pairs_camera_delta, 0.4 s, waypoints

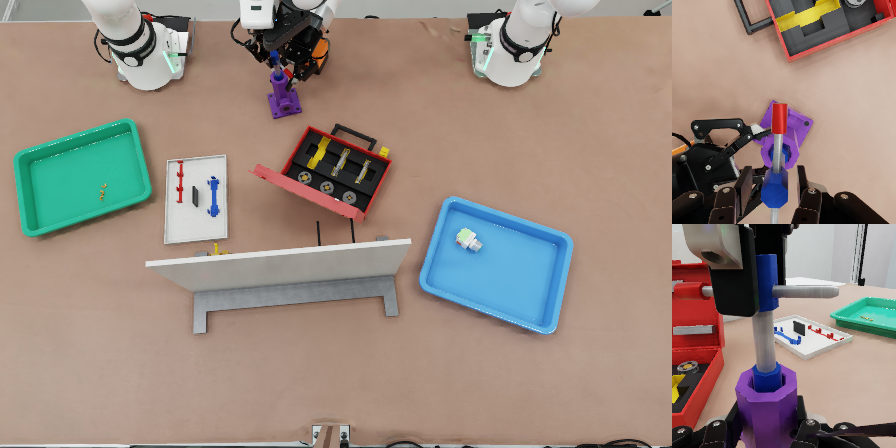R -149 -379 1146, -47 88 0, -87 -46 17, 45. L -149 -411 1051, 2 34 94, -74 64 -21, 42. Camera 1043, -1 -33 -94

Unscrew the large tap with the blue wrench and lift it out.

R: position x=+0 y=+0 z=+0 grip=-40 | L: position x=-2 y=-8 z=-24 rotation rx=+0.6 ry=+0.7 rz=+2.9 grip=+1
